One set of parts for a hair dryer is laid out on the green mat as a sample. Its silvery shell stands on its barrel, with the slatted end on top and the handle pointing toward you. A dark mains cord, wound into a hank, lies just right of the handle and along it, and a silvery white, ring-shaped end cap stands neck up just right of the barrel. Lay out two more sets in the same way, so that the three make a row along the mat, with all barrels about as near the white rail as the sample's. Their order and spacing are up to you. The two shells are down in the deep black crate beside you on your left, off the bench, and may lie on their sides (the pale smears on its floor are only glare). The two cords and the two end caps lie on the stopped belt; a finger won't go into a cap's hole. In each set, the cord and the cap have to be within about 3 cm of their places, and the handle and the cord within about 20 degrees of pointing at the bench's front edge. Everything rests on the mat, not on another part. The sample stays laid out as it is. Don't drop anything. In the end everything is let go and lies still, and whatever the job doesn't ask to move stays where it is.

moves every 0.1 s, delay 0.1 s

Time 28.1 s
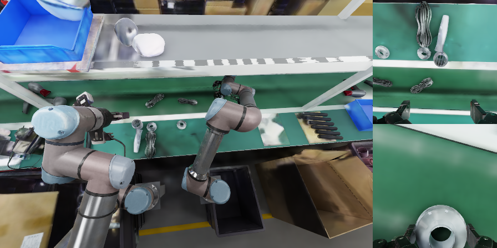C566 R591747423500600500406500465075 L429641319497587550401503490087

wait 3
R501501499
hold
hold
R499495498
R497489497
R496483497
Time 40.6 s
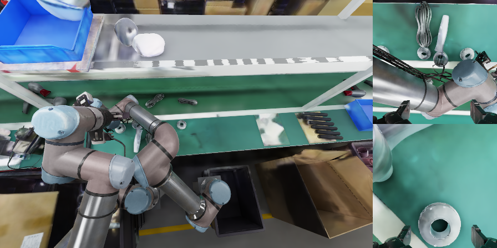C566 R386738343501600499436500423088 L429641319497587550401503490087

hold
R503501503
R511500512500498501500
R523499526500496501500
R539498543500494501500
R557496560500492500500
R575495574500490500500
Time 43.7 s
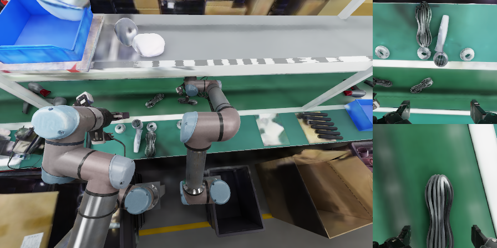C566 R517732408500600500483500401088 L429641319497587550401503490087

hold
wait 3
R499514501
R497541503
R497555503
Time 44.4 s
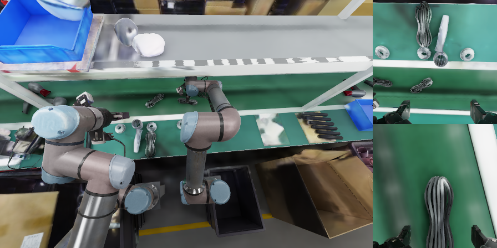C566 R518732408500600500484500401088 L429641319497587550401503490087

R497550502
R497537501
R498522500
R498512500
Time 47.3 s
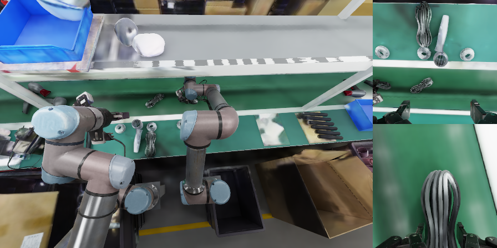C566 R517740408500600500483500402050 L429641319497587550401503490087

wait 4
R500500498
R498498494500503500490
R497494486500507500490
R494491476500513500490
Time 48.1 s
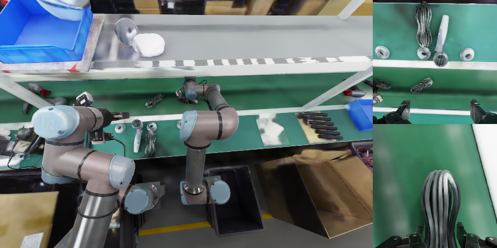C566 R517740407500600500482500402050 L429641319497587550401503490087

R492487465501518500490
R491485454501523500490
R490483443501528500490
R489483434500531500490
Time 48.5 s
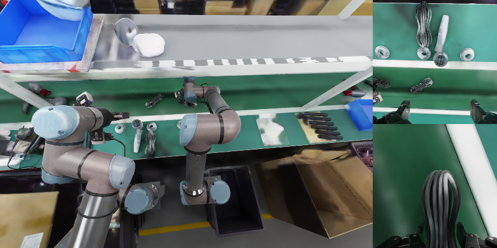C566 R515737399500600500469500405050 L429641319497587550401503490087

R489483425500535500490
R489484418500537500490
R489486412500539500490
R490489408500541500490
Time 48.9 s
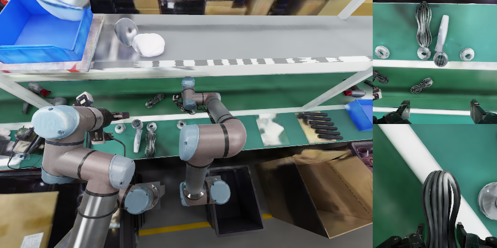C566 R513733382500600500444500417050 L429641319497587550401503490087

R491492405500541500490
R493495404500541500490
R495499405500541500490
R496502407500539500490
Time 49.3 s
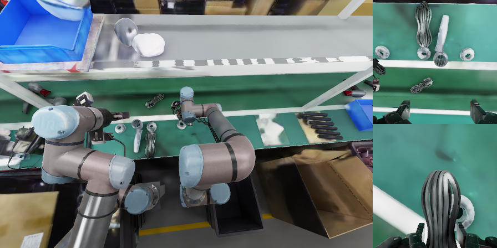C566 R510730359500600500419500441050 L429641319497587550401503490087

R498505412500537500490
R499507418500534500490
R500508427501530500490
R500508438501526500490
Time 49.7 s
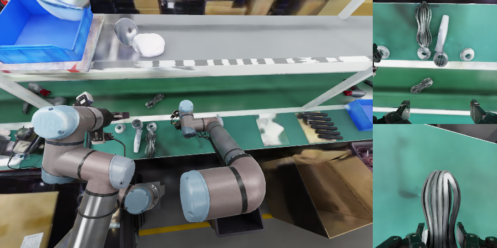C566 R510731338500600500405500468050 L429641319497587550401503490087

R500507450501521500490
R500506464500515500490
R500504477500510501490
R500502487500505501490
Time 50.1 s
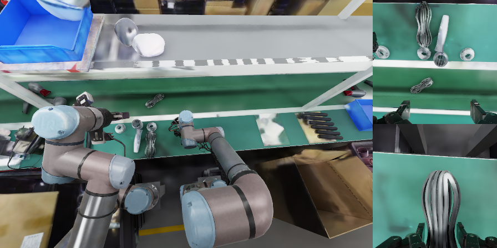C566 R510733325500600500401500487050 L429641319497587550401503490087

R500501494
R500501497
hold
hold
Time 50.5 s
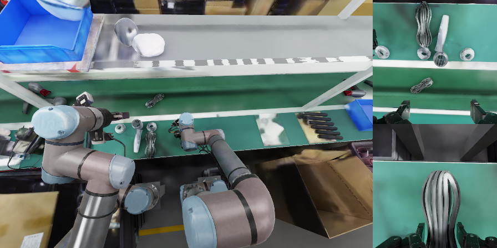C566 R510733322500600500401500489050 L429641319497587550401503490087

hold
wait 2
R500512498
R499533491
R499544486
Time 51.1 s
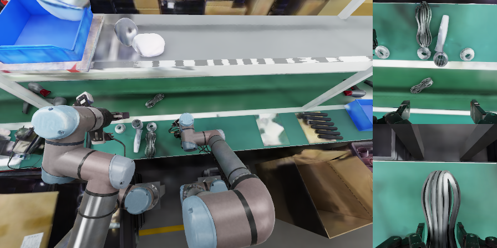C566 R510734322499600501401499490050 L429641319497587550401503490087

R499539487
R499527490
R499516493
R499508496
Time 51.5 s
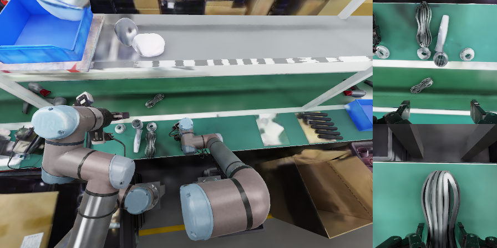C566 R510743320499600501401499490050 L429641319497587550401503490087

R500504498
R500502499
hold
hold
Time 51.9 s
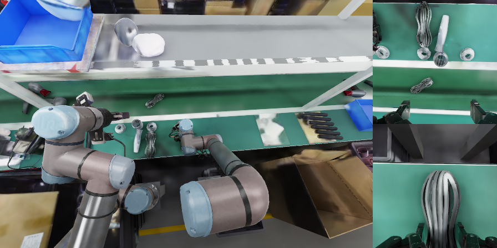C566 R510744319499600500401499490050 L429641319497587550401503490087

hold
hold
R500499500500500499519
R500499500500500499519
R500499500500500500519
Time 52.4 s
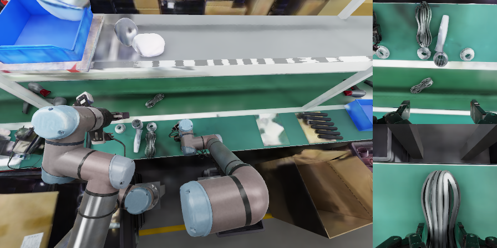C566 R509744319499600500401499490050 L429641319497587550401503490087

R500499501500501500519
R500499501500501500514
hold
hold
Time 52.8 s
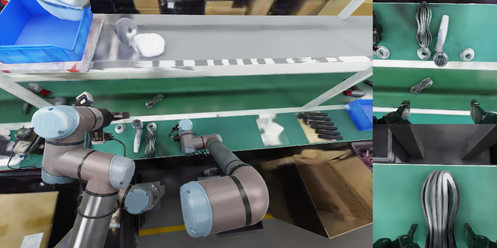C566 R509744319500600500401500490069 L429641319497587550401503490087

hold
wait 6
R500494500
R500488500
R500483500
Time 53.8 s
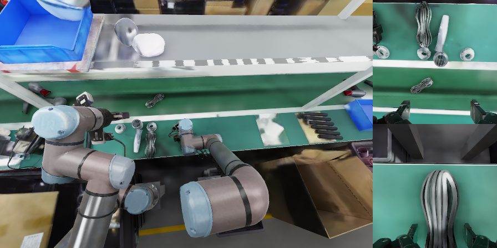C566 R509744319500600500400500491069 L429641319497587550401503490087

R500479500
R500477500
R500482500
R500487500
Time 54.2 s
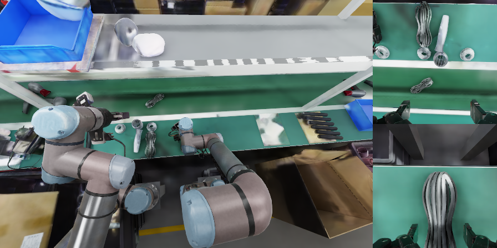C566 R510739319500600500400500490069 L429641319497587550401503490087

R500492500
R500496500
R499498500
hold
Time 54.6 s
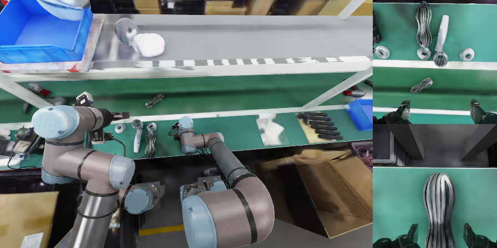C566 R510737319500600500400500490069 L429641319497587550401503490087

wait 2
R506495508500502500500
R524479526500508500500
R553456550500517500500
R587429569500526500500
R578437559500523500500
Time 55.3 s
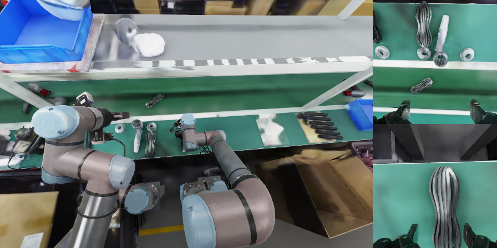C566 R514732324500600500400500496069 L429641319497587550401503490087

R603419560501529500500
R580438540501522500500
R601422536501526500500
R577440523500520500500
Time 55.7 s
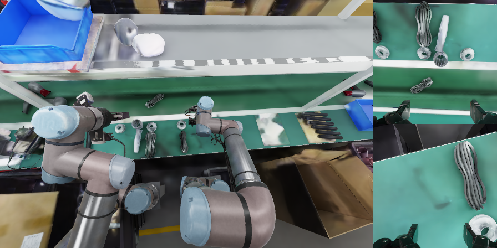C566 R536715339500600501402500518069 L429641319497587550401503490087

R592427517500523500500
R593425508500524499500
R583433503500521499500
R561450499500516499500
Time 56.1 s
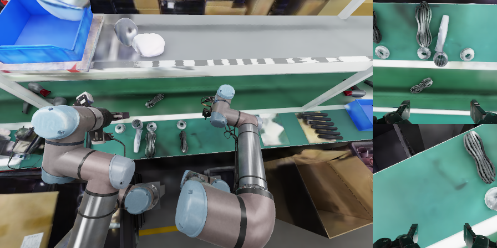C566 R554701344500600501406500534069 L429641319497587550401503490087

R539469498500510500500
R521483498500506500500
R511492499
R505497499
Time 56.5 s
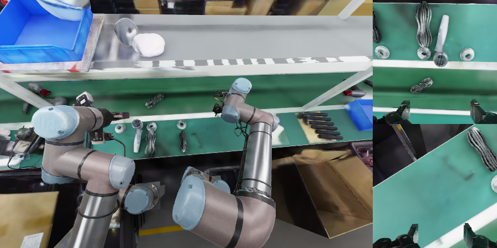C566 R568689344501600501411500546069 L429641319497587550401503490087

R503499500
hold
hold
hold
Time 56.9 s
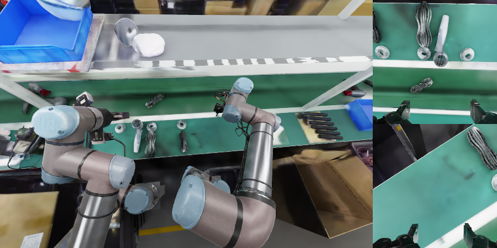C566 R570688343501600501412500547069 L429641319497587550401503490087

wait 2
L501504506
L505515522499502501500
L511534546497504502500
L517558570495507504500
L522585590493510505500
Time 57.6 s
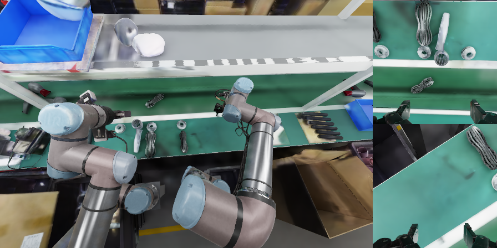C566 R570688344501600501412500547069 L430644324497587549400502491087

L518574575494509504500
L519595581493510505500
L519615580493512505500
L515596563494509504500
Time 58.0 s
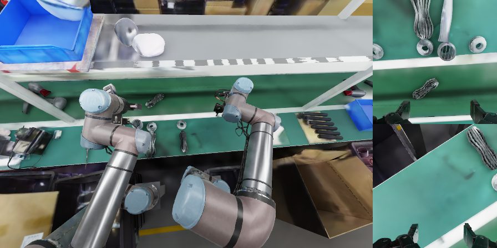C566 R570688344501600501412500547069 L435663344497589545400498499087

L514615561493511505500
L513628553493512505500
L509604540494509504500
L508613533494510504500
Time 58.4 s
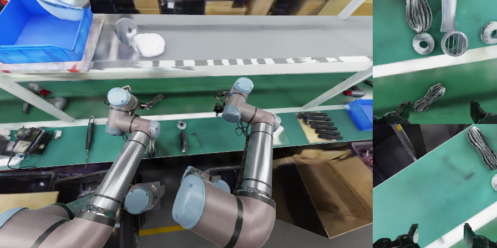C566 R569688344501600501412500547069 L439690359498592540401494508087

L506610524494509504500
L505604517494509503500
L503586510495507503500
L502559505497505502500
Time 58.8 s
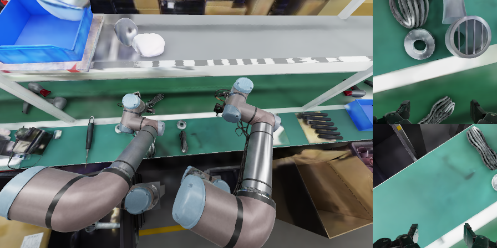C566 R569688344501600501412500547069 L441715366498593536402491516087

L501536502498503501500
L500519500
L500510500
L500505500
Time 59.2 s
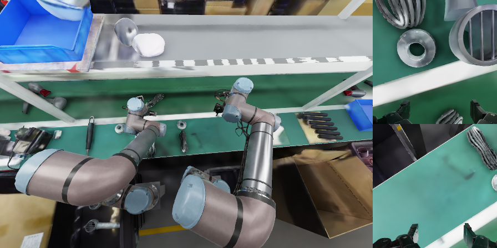C566 R569688344501600501412500547069 L441726367498594534402490520087

L499503500
hold
hold
hold
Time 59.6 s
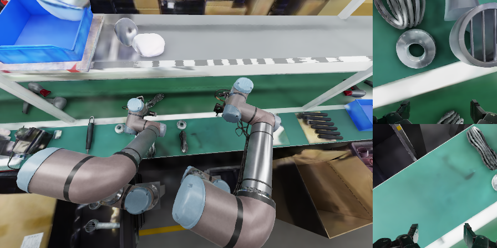C566 R569688344501600501412500547069 L441727367498594534403490520087

hold
L501499503499501500500
L503499513497504501500
L506500528494509503500
L508501545491514504500
L510502560488519505500
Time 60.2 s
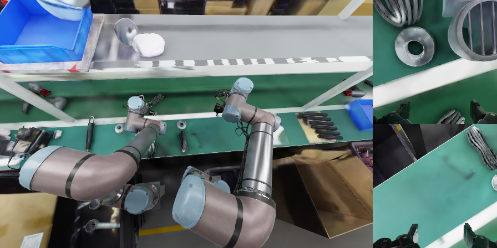C566 R569688344501600501412500547069 L441728370498595531403490523087

L511504571486523505500
L511505577484526505500
L510507579483528504500
L509508576482528503500
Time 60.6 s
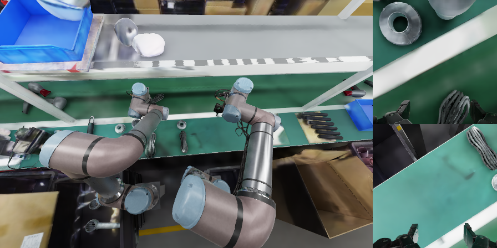C566 R569688344501600501412500547069 L444728386498598521409490541087

L507509569483527502500
L506509559484525501500
L504509547487521501500
L503507534490516500500
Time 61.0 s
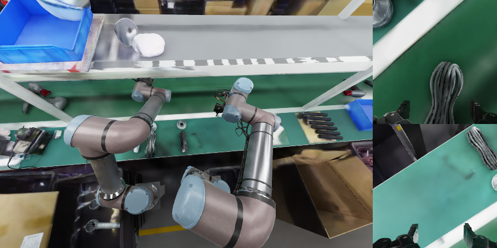C566 R570688344501600501412500547069 L446731403499600507421495562087

L502505522494510500500
L501502512496506500500
L500501506498503500500
L500500503
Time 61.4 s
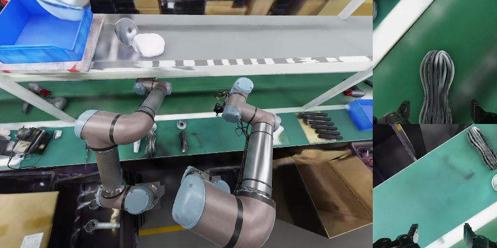C566 R570688344501600501412500547069 L446732409500600501428499570087

hold
hold
hold
hold
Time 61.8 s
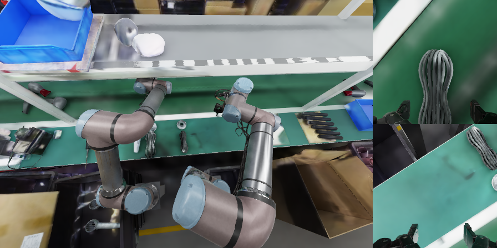C566 R570688344501600501412500547069 L446732410500600500429500570087

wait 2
L502514500
L505541499
L506554498500501500500
L506549498
L505535498
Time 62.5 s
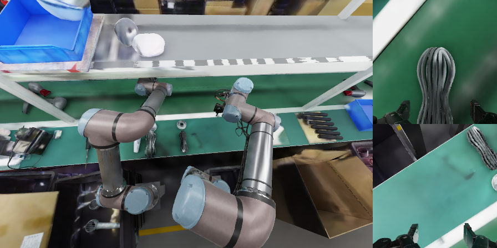C566 R570688344501600501412500547069 L447739410500600500429500570087

L503521498
L502511499
L501506499
L501503499
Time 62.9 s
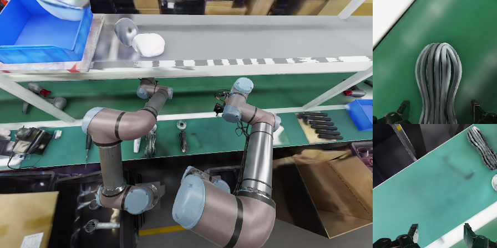C566 R570688344501600501412500547069 L448745409500600500429500571087

hold
hold
L500498500
L500498501
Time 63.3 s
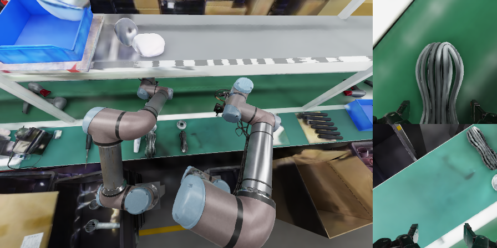C566 R570688344501600501412500547069 L448746409500600500430500571087

L500498501
L500498501
L500498501
L500498501
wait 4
L500500500500500500460
L500500500500500500460
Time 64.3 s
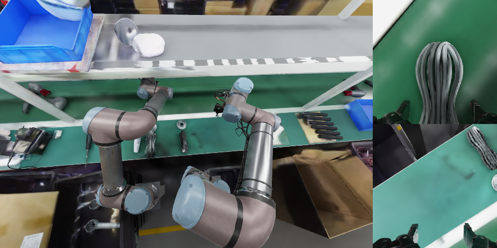C566 R570688344501600501412500547069 L448746409500600500430500571087

L500500500500500500460
hold
L500500500500500500460
L500500500500500500460
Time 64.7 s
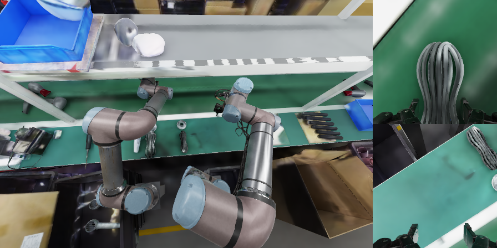C566 R570688344501600501412500547069 L448746409500600500430500571062

L500501500500500500460
L500501500500500500460
L500501500500500500460
L500501500
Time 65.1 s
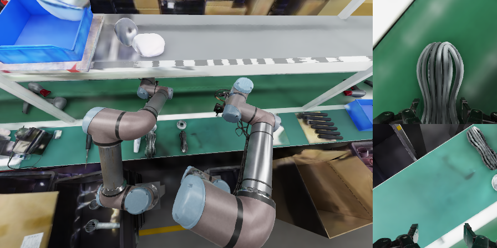C566 R570688344501600501412500547069 L448746409500600500430500571061

L500501500
L500501499
hold
L500501499
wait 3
L500500499
hold
L500493499
L500487500
L500481500
L500476501
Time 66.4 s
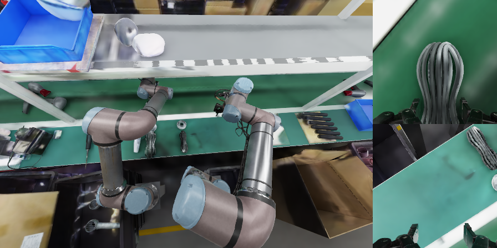C566 R570688344501600501412500547069 L448745409499600499429500571061

L501478503
L501484503
L501489503
L501493503
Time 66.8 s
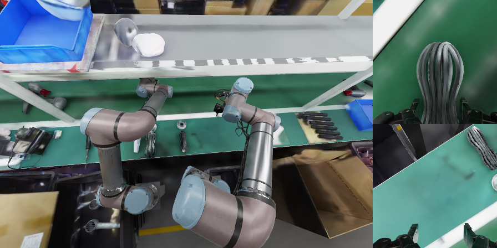C566 R570688344501600501412500547069 L448741409499600499429500571061

L501494503
L500495503
L500496502
L500497502
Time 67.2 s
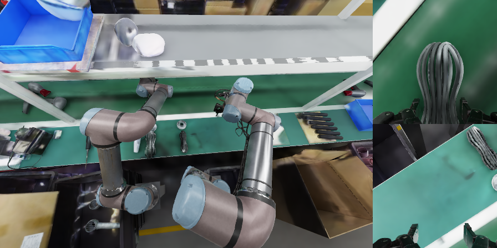C566 R570688344501600501412500547069 L448740409499600499429500571061

hold
hold
hold
hold
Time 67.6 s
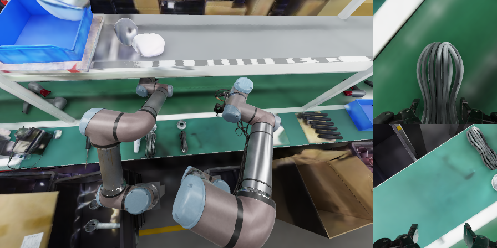C566 R570688344501600501412500547069 L448739409500600500429500571061

hold
L477499490500493500490
L436495471500480500490
L415493460499473500490
L425493464499476500490
L446495473499483500490
L469498483500490500490
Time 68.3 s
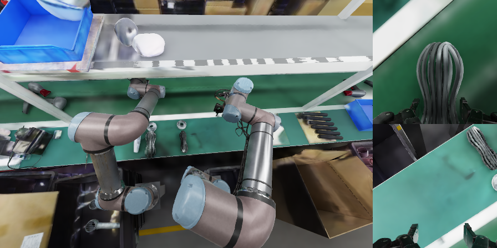C566 R570688344501600501412500547069 L432738403500600500418500558061

L485499491500495500490
L493500495
L497500497
L498501498
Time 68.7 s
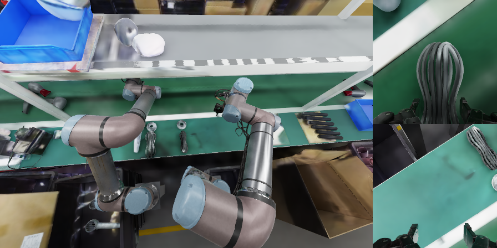C566 R570688344501600501412500547069 L427737400500600500415500553061

hold
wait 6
L497498496500499500490
L485493482500496500490
L467486459500490500490
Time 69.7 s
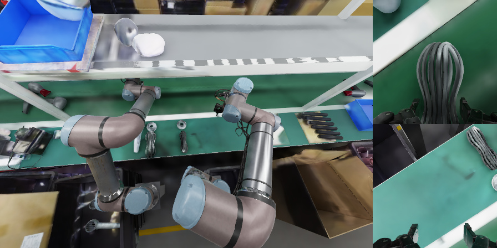C566 R570688344501600501412500547069 L426738399500600500415500552061

L447478430500484500490
L432473401500478500490
L444478414500481500490
L440478394500477500490
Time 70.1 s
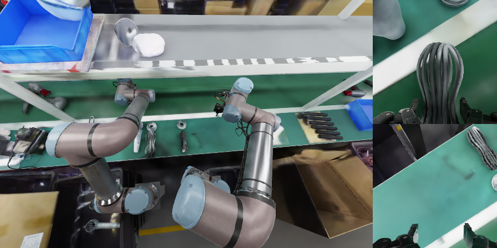C566 R570688344501600501412500547069 L418734389500600500411500545061

L440481376500474500490
L453486397500479500490
L453489380500476500490
L459494369500475500490
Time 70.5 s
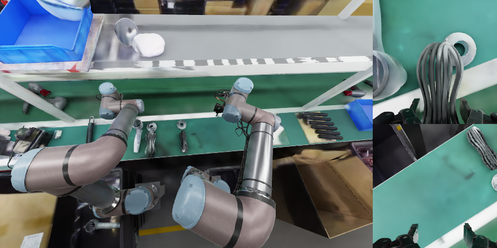C566 R570688344501600501412500547069 L402728360500600499403500525061

L469497394500480500490
L474501386500479500490
L481505390500479500490
L485508396500480500490
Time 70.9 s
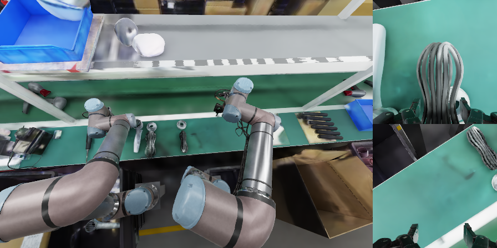C566 R570688344501600501412500547069 L393727332500600499400500507061

L490508414500484500490
L494506441500489500490
L497504464500493500490
L499502481500496500490
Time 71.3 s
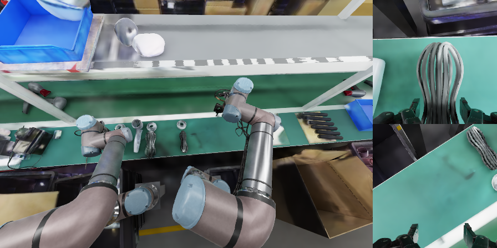C566 R570688344501600501412500547069 L390729311500600499400500493061

L500501490
L500501495
L500501497
hold
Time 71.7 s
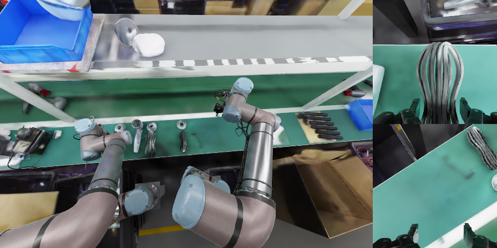C566 R570688344501600501412500547069 L390729308500600499400500491061

hold
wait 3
L500509502
L499531502
L500552501
